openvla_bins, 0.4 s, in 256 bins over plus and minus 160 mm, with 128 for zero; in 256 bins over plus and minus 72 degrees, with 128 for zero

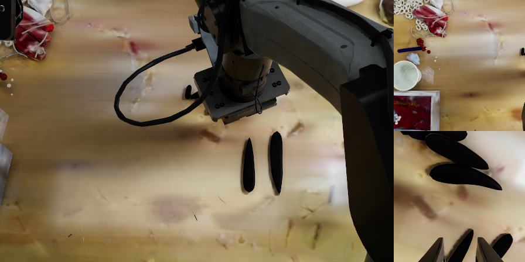R 54 -26 710, -1 38 93, 92 -36 15, 24. L -213 -111 465, 1 -7 100, 100 4 -1, 98. Camera 693, -1 -43 -90

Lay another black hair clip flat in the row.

108 104 143 128 103 68 66 128 128 128 128 128 128 255
